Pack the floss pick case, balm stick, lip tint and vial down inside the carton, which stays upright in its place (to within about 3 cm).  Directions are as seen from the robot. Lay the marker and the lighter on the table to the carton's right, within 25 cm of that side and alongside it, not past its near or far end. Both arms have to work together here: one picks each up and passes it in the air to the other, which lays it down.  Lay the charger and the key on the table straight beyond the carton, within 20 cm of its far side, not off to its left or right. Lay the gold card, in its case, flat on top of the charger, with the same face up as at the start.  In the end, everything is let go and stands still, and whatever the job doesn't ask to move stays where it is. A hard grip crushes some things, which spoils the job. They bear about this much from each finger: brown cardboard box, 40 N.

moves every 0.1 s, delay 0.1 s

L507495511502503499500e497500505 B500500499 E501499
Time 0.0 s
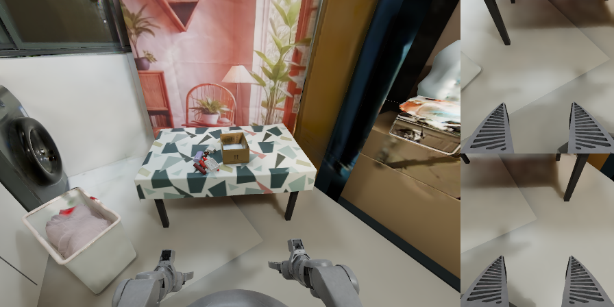C534 R555709349497586552600501504119e550605232 L441713342498588547600500504119e435605228 E500533

L527480537506511498500e488500520
L552461567511522497500e476498541
L567445583514531496500e465492559
L568439578514538499500e457482571
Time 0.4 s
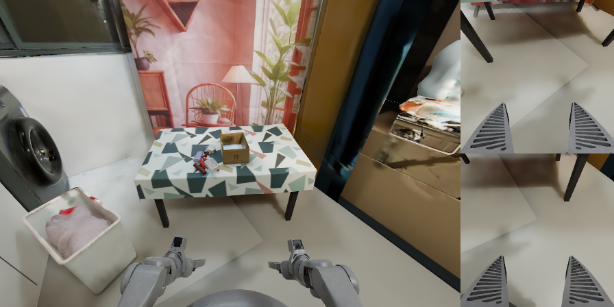C534 R555709349497586552600501504119e550605232 L458704358513583554598497482119e429604237 E500533

L555444559511541503500e452470576
L527457536506541507500e451457575
L490472517501537512500e452447568
L455484504496531515500e456440557
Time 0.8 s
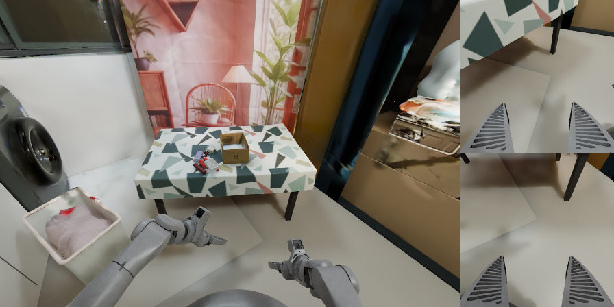C534 R555709349497586552600501504119e550605232 L480688374541580545572503430119e411592263 E500533

L429489498493523516500e461439543
L417488497493515515500e467444530
L425487496493509511500e475455517
L449488499496504507500e485472509
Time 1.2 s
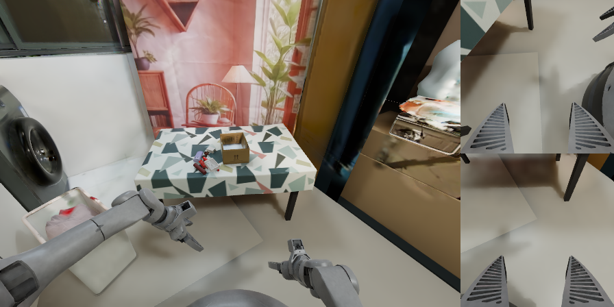C534 R555709349497586552600501504119e550605232 L457686368535591522546504411119e397572279 E500533

L477492503499501503500e493487503
L495497501
hold
hold
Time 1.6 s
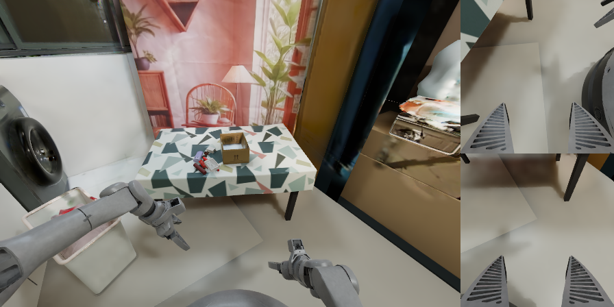C534 R555709349497586552600501504119e550605232 L448683368532593520544504410119e394566281 E500533

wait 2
L502498501500501500500e500499501
L506494506502504500500e501496504
L512487514505508501500e501492509
L516480521507512502500e502487513
L519473528510515502500e503482517
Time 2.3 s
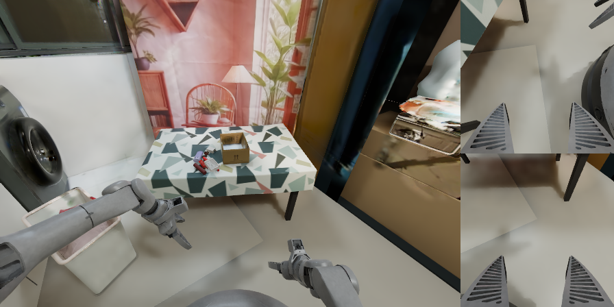C534 R555709349497586552600501504119e550605232 L451681370533593519537506407119e394564283 E500533

L523467530511518502500e503477519
L523462532512521504500e503473521
L522458531513523505500e504469522
L520456527513525505500e503464521
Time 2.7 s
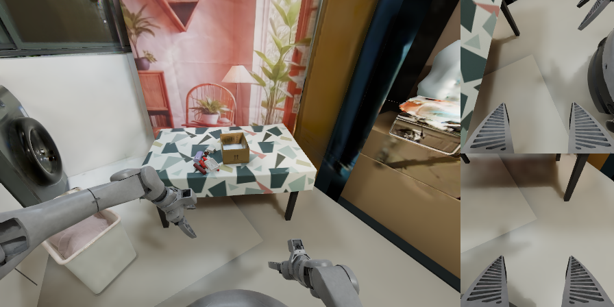C534 R555709349497586552600501504119e550605232 L460671378534592522511519402119e396555291 E500533

L515455523513526507500e502460519
L508455518512527508500e502457517
L501457512511527509500e502454514
L491459508509527510500e501453511
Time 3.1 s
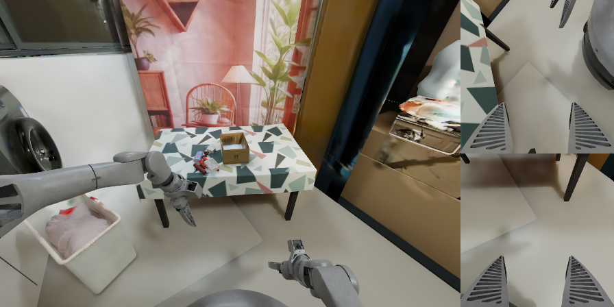C534 R555709349497586552600501504119e550605232 L465659382533592521472531409119e397541298 E500533

L483460504508526510500e500452507
L473463498506524511500e499452502
L464464495505522512500e498452498
L459465490503521511500e497454494
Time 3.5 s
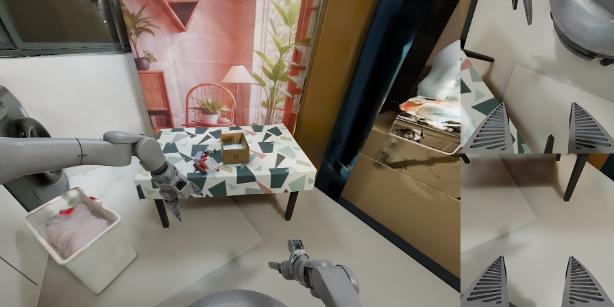C534 R555709349497586552600501504119e550605232 L456649377525596516438528427119e397524300 E500533

L454466486502519511500e496456491
L451467484500517511500e496459488
L451468482499514510500e496463486
L451471479499512509500e495467484
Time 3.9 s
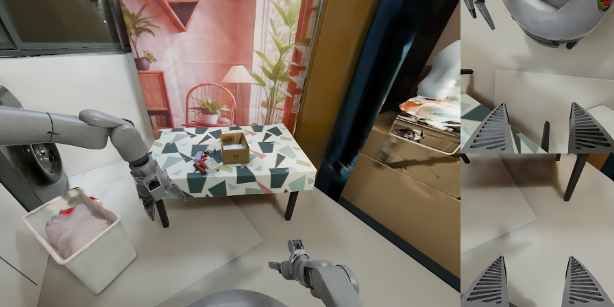C534 R555709349497586552600501504119e550605232 L437640367513599509418516445119e396508297 E500533

L454473479498511508500e495470483
L461474480498509506500e496475485
L465479481498507505500e496480486
L473482485499506504500e496484487
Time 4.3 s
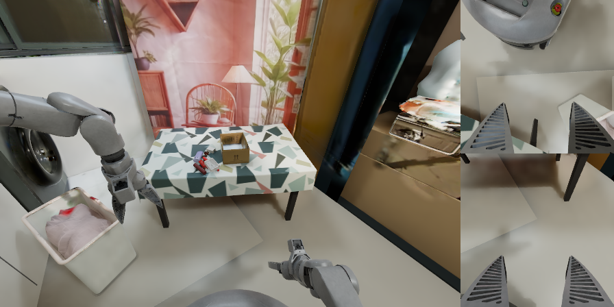C534 R555709349497586552600501504119e550605232 L419632356504600502411504455119e394498292 E500533

L481486489499504503500e498489491
L489491494499503502500e499493494
L496496498e500497498
L498499500
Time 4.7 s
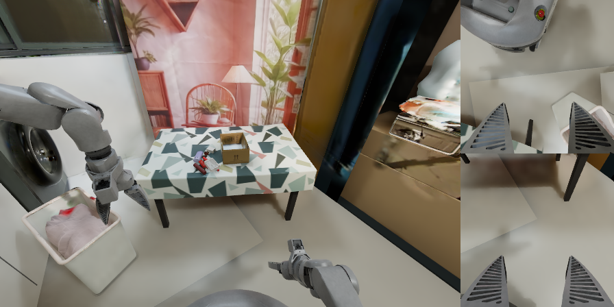C534 R555709349497586552600501504119e550605232 L413628351500600500408500460119e393494289 E500533

hold
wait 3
R495493510502498501500e503501503
R479474536507493503500e510502512
R456445569513485506500e520504525
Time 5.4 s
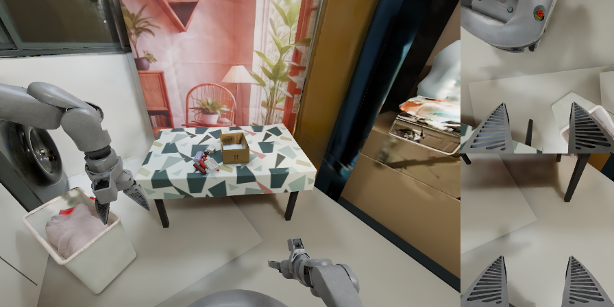C534 R553707352495585553600502506119e551605234 L412628351500600500408500460119e393494289 E500533

R437415591519478509500e531504538
R425391594522471509500e541500549
R455427557515481504500e528499533
R453421545515479503500e532494537
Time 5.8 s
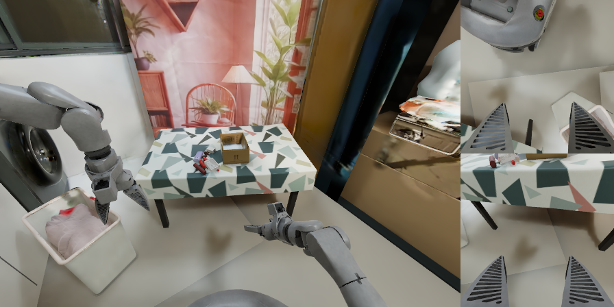C534 R528677381467569565592509537119e562606248 L412628351500600500408500460119e393494289 E500533

R425401533516467505500e544486550
R423382523517460503500e556475563
R444397498514461498500e559465562
R465416478510463495500e559456555
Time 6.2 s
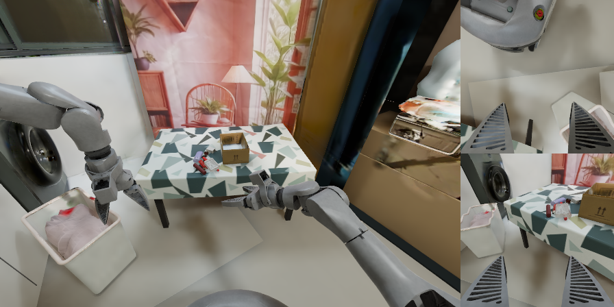C534 R498641388435555552565505576119e578599266 L412628351500600500408500460119e393494289 E500533

R488435466505467493500e555450546
R507450462502473492500e550448535
R519461463500479492500e544451523
R525471468499484493500e536457514
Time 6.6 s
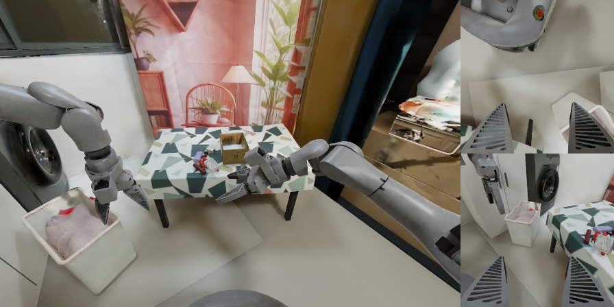C534 R493619372422558522526498597119e597582283 L412628351500600500408500460119e393494289 E500533

R524478476499489495500e526466508
R516486486499494497500e516479504
R507493494500497499500e506490502
R501497497
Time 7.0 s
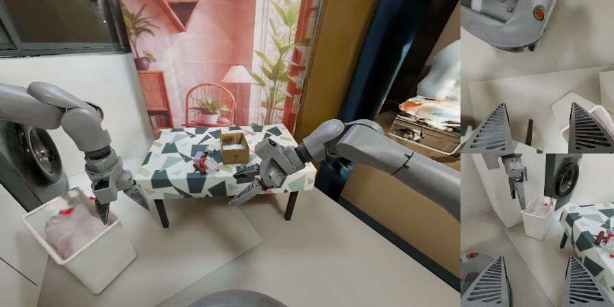C534 R500612364423563510512499599119e606571287 L412628351500600500408500460119e393494289 E500533

R499500498
R499500498
R499500498
R499500498
R499500498
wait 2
B505502497
B509504493
B514506490
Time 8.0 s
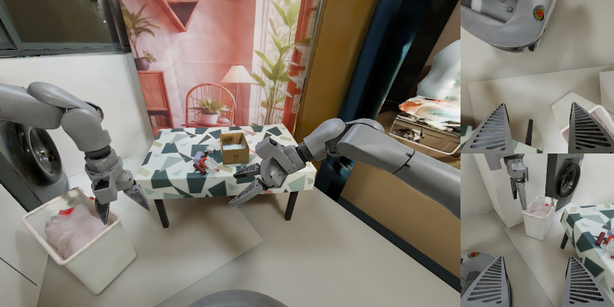C534 R501611364423563510511499599119e607570287 L412628351500600500408500460119e393494289 E500533

B517507488
B519508488
B520509488
B520509488
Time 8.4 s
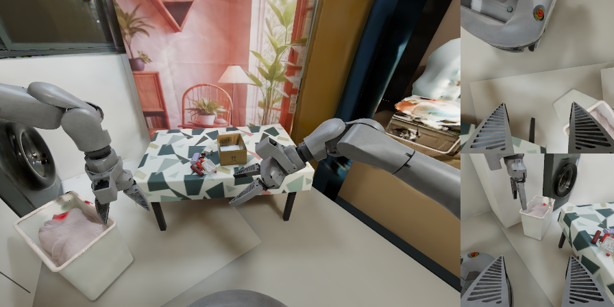C533 R507613365423563510512499599119e612572287 L418630353500600500408500461119e399496291 E500533

B521509488
B521509488
B521509488
B520510488
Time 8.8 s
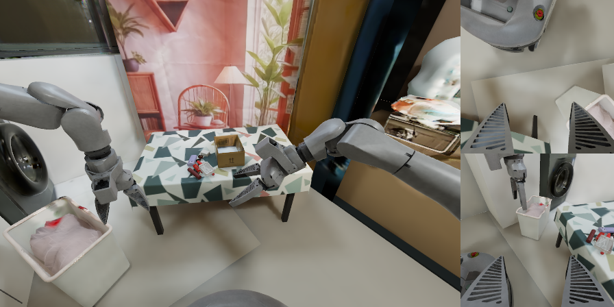C534 R502617365423563509510499599119e610576290 L414633352500600500409500459119e396500289 E500533

B520510488
B520510488
B520509488
B520509488
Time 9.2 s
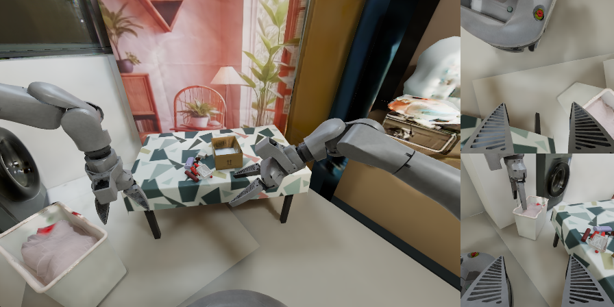C534 R500614367423563509511499599119e607573290 L412630354500600500408500460119e393497292 E500533

B520509487
B520509487
B520509487
B520509488
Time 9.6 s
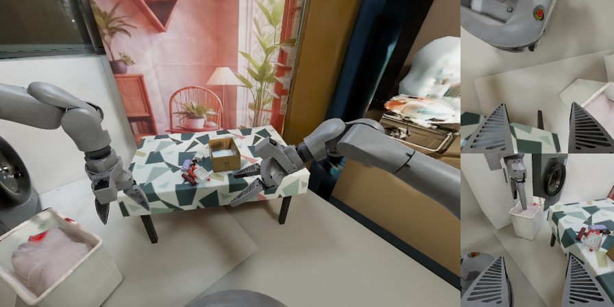C533 R503612365423563510512499599119e609571287 L415629353500600500408500461119e395495291 E500533

B520509488
B520510488
B521510488
B521510488
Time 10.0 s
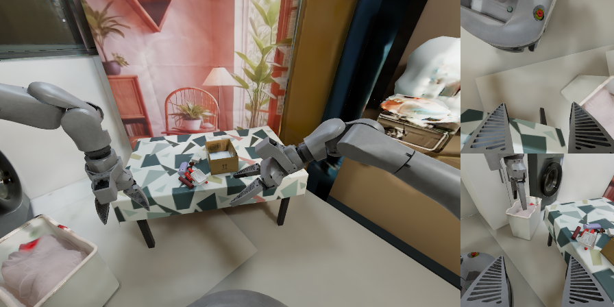C534 R503613365423563509510499599119e611572290 L415630352500600500409500459119e397497289 E500533

B521510488
B520509488
B520509488
B520509488
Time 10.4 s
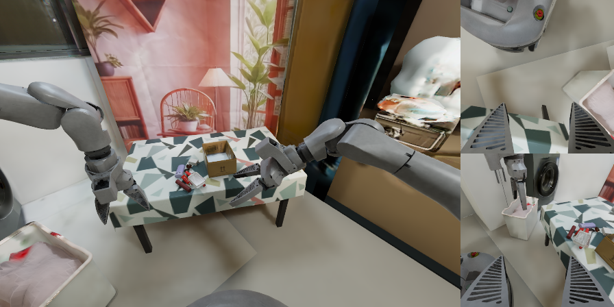C534 R502619363423563509511499599119e609578286 L414636350500600500408500460119e395502287 E500533

B520509487
B520509487
B520510487
B520510488
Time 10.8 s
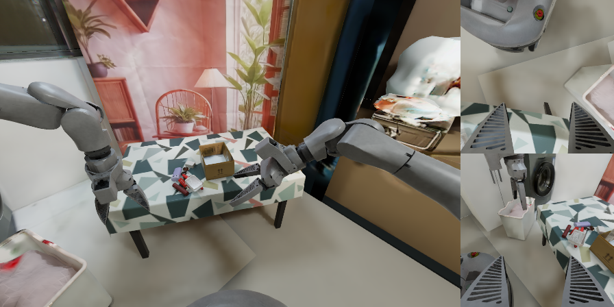C534 R503614366423563510511499599119e609573289 L414630354500600500408500460119e395497291 E500533

B520510488
B520510488
B520509488
B520509488
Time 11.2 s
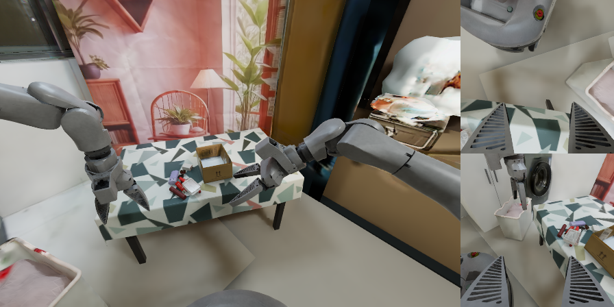C534 R508615363423563509511499599119e614574287 L419631351500600500408500460119e401498288 E500533

B520509488
B520509488
B520510487
B520510488
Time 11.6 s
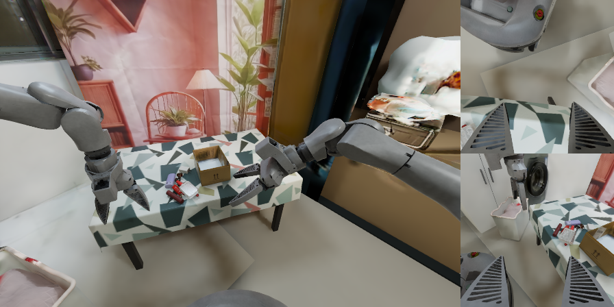C533 R504611366423563510511499599119e611570290 L416628354500600500408500460119e397495292 E500533

B520510488
B520510488
B520509488
B520509487
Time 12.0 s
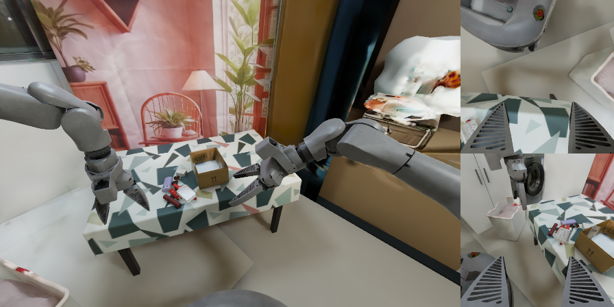C534 R504613367423563509510499599119e611572291 L416629354500600500409500460119e397496291 E500533

B520509487
B520510487
B520510488
B520510488
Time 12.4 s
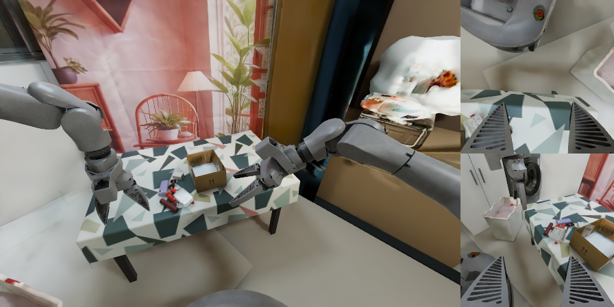C533 R501612365423563509511499599119e608572289 L413629352500600500408500460119e395496289 E500533

B520510488
B520509488
B520509488
B520509488
